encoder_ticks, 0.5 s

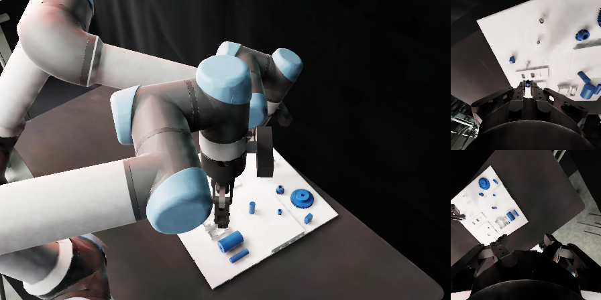R joints -205 -117 117 -89 -91 18, 323 -257 309, -3 -1 -100, -68 -73 3, 85. L joints -217 -51 72 -87 -92 -15, 569 -26 105, -35 22 -91, -39 -92 -7, 12. Camera 15 -612 967, 45 51 -74, 75 -66 0
-286,721,3377,1037,1013,2253,85,-421,1464,2872,1063,998,1881,12

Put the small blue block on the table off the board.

-286,721,3377,1037,1013,2253,85,-419,1275,3141,739,1085,1811,0
